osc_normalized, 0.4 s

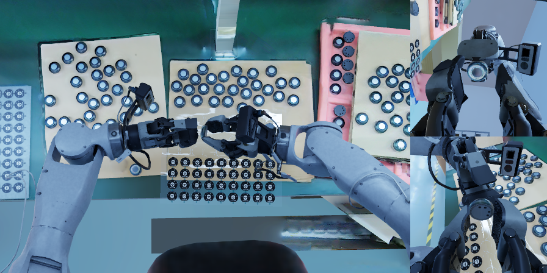R 428 5 168, 17 98 -12, 96 -20 -18, 27. L 439 37 169, 17 -99 -2, 18 1 98, 34. Camera 192 12 1292, 20 0 -98, -1 -100 0

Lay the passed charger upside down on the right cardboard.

[0.024, -0.178, -0.058, -0.395, 0.115, -0.062, 0.76, -0.031, 0.222, -0.073, 0.441, -0.079, 0.009, 0.43]
